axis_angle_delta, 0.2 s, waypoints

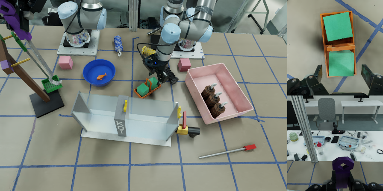R 570 -242 563, 84 4 -54, 5 -100 1, 23. L 351 125 72, 8 -11 -99, -83 -55 0, 74. Camera 874 6 796, -50 7 -87, 2 100 7

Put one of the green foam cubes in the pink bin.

right position: 0.0 0.0 0.0; gripper: 0.0
left position: 0.1 -0.3 -2.1; rotation: -0.03 0.75 0.66 0.1; gripper: 7.4
